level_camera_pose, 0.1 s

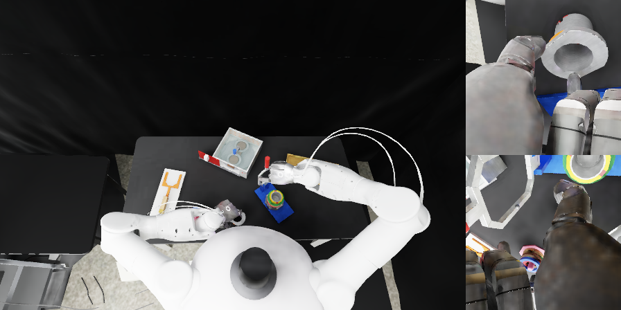R 169 1059 417, -8 91 40, 97 16 -16, 81, tips -52 -56 197, -48 -149 197, -18 -80 94, 2 -80 88, 23 -81 82. L -11 1195 262, 0 100 0, 60 0 80, 44, tips -43 75 196, -42 127 197, -17 77 97, 3 78 91, 24 78 85. Camera 1295, -1 90 45, 100 1 0
R542765354492591540597516484081t500500500i500500500m500500500r500500500l500500500 L497799315500600500560500580044t500500500i500500500m500500500r500500500l500500500

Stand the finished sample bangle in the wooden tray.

R545775349495596528593515466084t500499500i500501500 L497799315500600500560500580046t500501500
